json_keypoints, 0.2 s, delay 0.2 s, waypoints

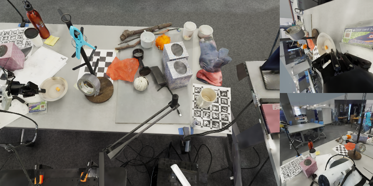R 602 167 57, 17 -76 -62, -14 61 -78, 11. Camera 109 -359 997, 45 -1 -89, -2 -100 0
{"arm": {"points": [580.8, 258.8, 131.8, 603.7, 157.5, 69.5, 599.3, 176.6, 44.9]}}

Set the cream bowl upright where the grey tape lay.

{"arm": {"points": [586.0, 263.2, 106.0, 607.0, 159.7, 46.9, 603.2, 178.4, 21.4]}}
